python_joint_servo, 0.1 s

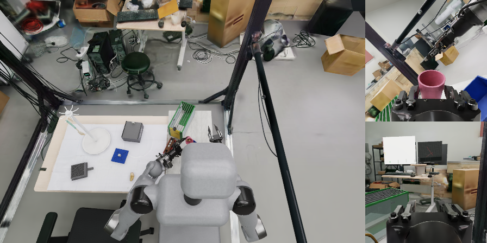R joints -84 71 21 118 13 -7 4, 496 -148 166, 97 24 -9, 24 -97 0, 40. L joints 84 -61 -13 -118 24 -12 15, 398 8 143, 68 -72 -11, -59 -46 -67, 47. Camera -105 30 1365, 47 1 -88, 1 -100 -1
right.servo_j([-1.464, 1.233, 0.361, 2.066, 0.231, -0.121, 0.062])
right.gripper.move(0.040)
left.servo_j([1.468, -1.058, -0.232, -2.063, 0.413, -0.217, 0.266])
left.gripper.move(0.047)

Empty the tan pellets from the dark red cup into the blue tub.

left.servo_j([1.383, -1.071, -0.173, -2.040, 0.518, -0.200, 0.358])
left.gripper.move(0.036)
